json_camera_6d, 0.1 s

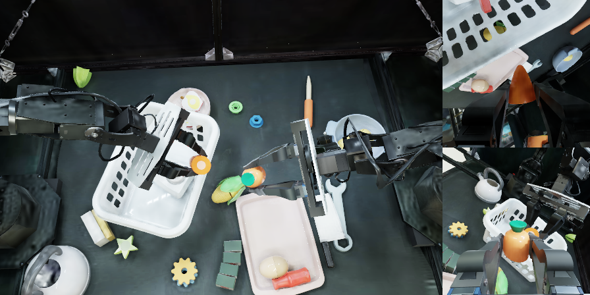R 50 49 590, -92 20 33, -23 -97 -5, 29. L -43 29 674, 61 30 74, 46 -89 -3, 26. Camera 791, -2 -44 -90
{"right": {"position": [0.050, 0.049, 0.590], "rotation": [-0.307, 0.122, -0.944, -0.226, -0.973, -0.053], "gripper": 0.029}, "left": {"position": [-0.043, 0.029, 0.674], "rotation": [-0.645, -0.354, 0.677, 0.460, -0.888, -0.025], "gripper": 0.026}}

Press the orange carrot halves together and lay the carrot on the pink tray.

{"right": {"position": [0.037, 0.027, 0.563], "rotation": [-0.205, 0.070, -0.976, -0.107, -0.993, -0.049], "gripper": 0.018}, "left": {"position": [-0.022, 0.015, 0.659], "rotation": [-0.641, -0.268, 0.719, 0.382, -0.924, -0.003], "gripper": 0.015}}
